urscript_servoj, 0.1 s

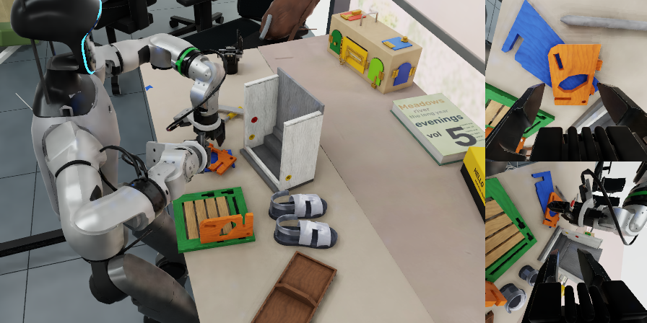R joints -39 -92 38 -39 -11 -19 20, 230 -50 160, 35 76 -55, 14 54 83, 28. L joints -82 44 -76 9 60 -80 -34, 258 98 33, 1 2 -100, 72 70 2, 79. Camera 159 -756 767, 16 73 -67, 98 -21 0
servoj([-0.6780, -1.6071, 0.6655, -0.6768, -0.1901, -0.3251, 0.3521]) # right
rq_move(166) # right
servoj([-1.4392, 0.7669, -1.3323, 0.1617, 1.0454, -1.3953, -0.5864]) # left
rq_move(3) # left

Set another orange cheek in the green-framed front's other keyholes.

rq_move(165) # right
servoj([-1.4159, 0.7573, -1.3602, 0.1584, 1.0982, -1.3610, -0.5612]) # left
rq_move(0) # left
